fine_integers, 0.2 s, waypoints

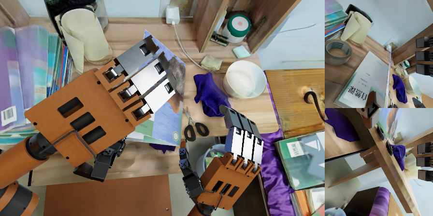R 366 -343 16, 65 27 -71, -31 95 8, 114, tips -129 -35 145, -226 -162 111, -203 -195 108, -176 -221 95. L 432 -137 177, 45 2 -89, 87 -23 43, 114, tips -130 43 141, -206 170 113, -183 202 110, -153 225 99. Camera 276 -167 601, 33 -11 -94, -8 -99 9
36614,-34273,1618,-3309,23541,2442,11400,-12919,-3460,14490,-22634,-16237,11130,-20321,-19455,10844,-17596,-22088,9528,43177,-13653,17745,22032,17606,5414,11450,-12981,4306,14084,-20603,16971,11322,-18319,20178,11018,-15310,22531,9934

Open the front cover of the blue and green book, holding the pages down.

36613,-34041,1663,-3409,23514,2475,11400,-12922,-3313,14566,-22550,-16188,11200,-20285,-19432,10876,-17588,-22083,9535,43263,-14129,18452,22026,17557,5534,11429,-13115,4235,14096,-20624,16986,11303,-18308,20169,11023,-15307,22528,9935
